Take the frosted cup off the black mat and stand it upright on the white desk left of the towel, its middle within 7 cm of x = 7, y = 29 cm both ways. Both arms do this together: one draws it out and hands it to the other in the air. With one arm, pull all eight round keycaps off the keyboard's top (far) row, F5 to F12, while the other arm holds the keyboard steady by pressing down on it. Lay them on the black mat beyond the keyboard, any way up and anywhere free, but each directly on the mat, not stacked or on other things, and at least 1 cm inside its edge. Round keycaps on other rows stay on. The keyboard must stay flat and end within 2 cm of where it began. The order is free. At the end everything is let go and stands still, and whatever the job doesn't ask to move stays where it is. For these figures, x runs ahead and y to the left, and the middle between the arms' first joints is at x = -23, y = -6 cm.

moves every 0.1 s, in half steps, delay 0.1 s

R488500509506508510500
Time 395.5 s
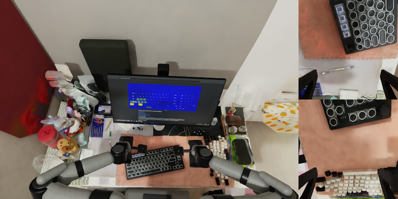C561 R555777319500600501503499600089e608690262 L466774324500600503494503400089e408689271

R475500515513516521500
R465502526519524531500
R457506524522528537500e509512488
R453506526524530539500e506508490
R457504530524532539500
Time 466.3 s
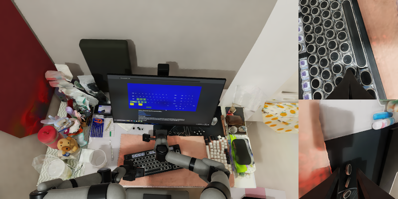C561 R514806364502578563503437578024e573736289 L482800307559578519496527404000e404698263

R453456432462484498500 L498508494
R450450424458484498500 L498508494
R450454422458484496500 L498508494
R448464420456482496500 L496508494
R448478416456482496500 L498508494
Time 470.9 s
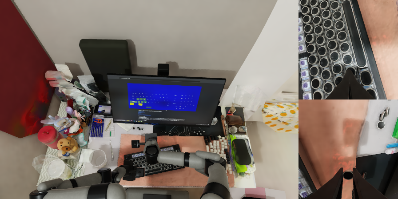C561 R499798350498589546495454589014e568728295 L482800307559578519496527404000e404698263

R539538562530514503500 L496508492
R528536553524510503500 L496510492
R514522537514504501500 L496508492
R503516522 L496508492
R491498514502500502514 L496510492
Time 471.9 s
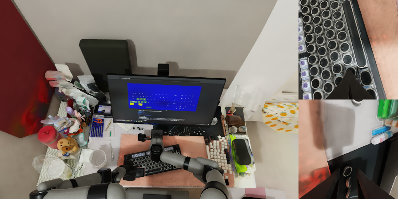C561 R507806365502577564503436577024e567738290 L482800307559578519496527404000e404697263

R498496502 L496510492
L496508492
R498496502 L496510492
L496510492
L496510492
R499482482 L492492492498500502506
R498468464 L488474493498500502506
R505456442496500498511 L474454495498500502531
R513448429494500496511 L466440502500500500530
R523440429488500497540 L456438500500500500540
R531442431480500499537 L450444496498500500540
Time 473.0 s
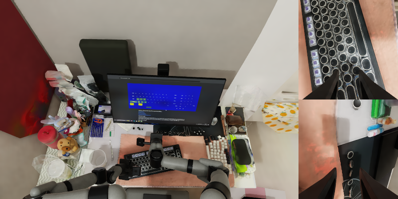C561 R506795353501578563504437578040e573735289 L477791307558579520496527404034e404689258

R533456444480500497540 L460456498498500502540
R528470459486500497526 L470466499498500502530
R517492473490502496514 L492478498500502498517
R509502486494502496500 L500490496500502500506
R506508492 L504496498
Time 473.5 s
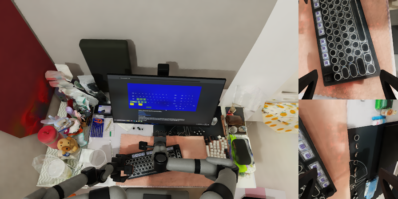C561 R510785343500583555505445583089e579727290 L469783306558579519497526403088e404679251

R506508492 L504496498
R504508492 L502498498
R504508492
R504504496
hold
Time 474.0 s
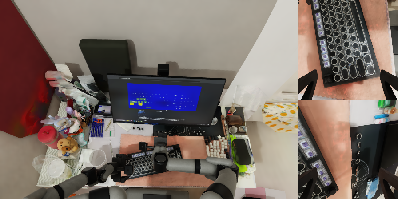C561 R510786342501584554504446584089e579727290 L469783306558579519496526403089e404679251

hold
hold
hold
hold
hold
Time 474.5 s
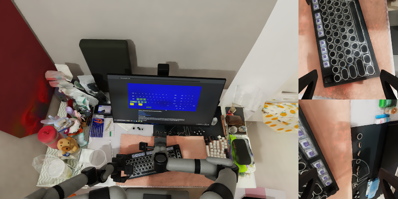C561 R510786342501584554504446584089e579726290 L469783306558579519496526403089e404679251

hold
hold
hold
hold
hold
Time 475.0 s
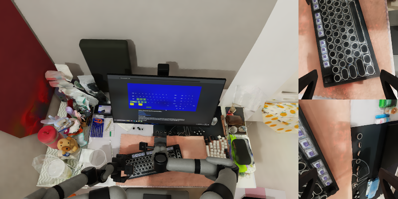C561 R510786342501584554504446584089e579726290 L469783306558579519496526403089e404679251

hold
hold
hold
hold
hold
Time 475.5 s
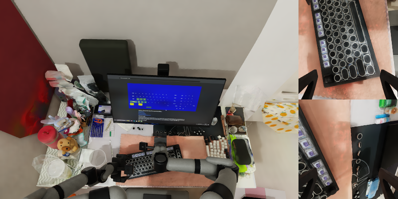C561 R510786342501584554504446584089e579726290 L469783306558579519496526403089e404679251

done
